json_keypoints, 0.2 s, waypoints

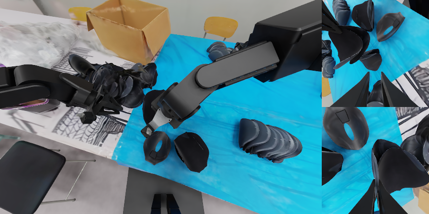R 389 13 212, 25 20 -95, 66 68 32, 5. L 412 186 204, -6 -69 -72, -44 66 -61, 20. Base. Camera 216 25 569, 50 0 -87, 0 -100 0
{"right": {"points": [358.9, -11.0, 325.5, 381.3, 4.2, 207.9, 397.5, 21.1, 215.7]}, "left": {"points": [419.4, 269.9, 289.8, 403.0, 199.8, 191.7, 420.6, 173.1, 216.0]}, "base": [0.0, 0.0, 0.000]}

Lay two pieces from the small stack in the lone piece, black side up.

{"right": {"points": [326.2, -18.4, 310.9, 348.1, 1.7, 194.2, 360.7, 15.8, 200.7]}, "left": {"points": [419.3, 270.0, 289.7, 402.5, 200.3, 191.3, 420.5, 172.9, 216.2]}}
